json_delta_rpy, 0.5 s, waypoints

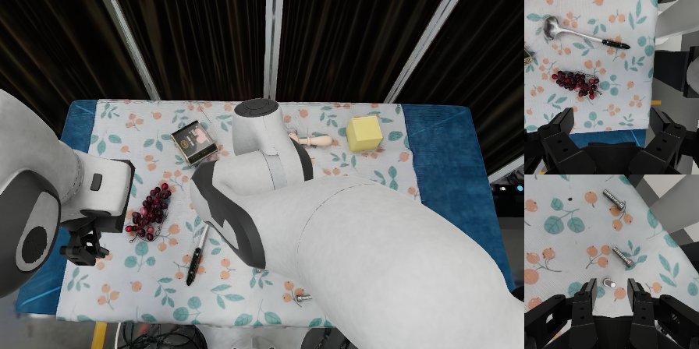R 372 -9 110, -37 -7 -93, -73 63 24, 36. L 325 251 308, -3 1 -100, -100 0 3, 85. Camera 192 -3 869, 38 1 -92, 4 -100 1

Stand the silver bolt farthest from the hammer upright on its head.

{"right": {"position": {"x": -23.0, "y": -19.0, "z": -0.7}, "rotation": {"roll": 16.1, "pitch": -10.9, "yaw": 8.6}}}
